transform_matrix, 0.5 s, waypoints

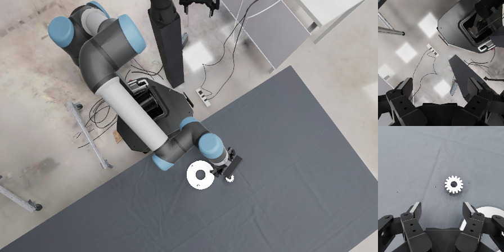R 897 37 83, 43 14 -89, 30 -95 0, 65. L 325 257 308, 0 -1 -100, -67 -75 1, 85. Camera 769 -83 926, -14 9 -99, 55 83 0
right matrix: 0.851 0.300 0.431 0.897 0.266 -0.954 0.140 0.037 0.453 -0.005 -0.892 0.083; gripper: 0.065
left matrix: 0.746 -0.666 0.000 0.325 -0.666 -0.746 -0.009 0.257 0.006 0.006 -1.000 0.308; gripper: 0.085

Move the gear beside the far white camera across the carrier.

right matrix: 0.852 0.283 0.441 0.960 0.251 -0.959 0.131 0.029 0.460 -0.001 -0.888 0.061
